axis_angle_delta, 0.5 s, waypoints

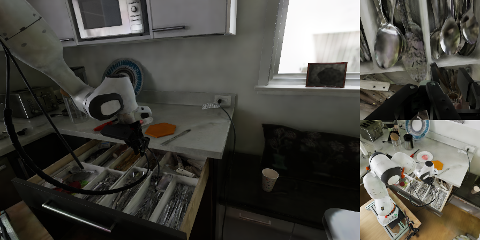R 509 -63 29, 13 2 -99, -12 99 1, 28. Camera 75 -598 448, 75 53 -38, 56 -83 -6

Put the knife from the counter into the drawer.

position: 18.9 -2.9 5.7; rotation: -0.01 0.45 -0.89 16.9; gripper: 3.6
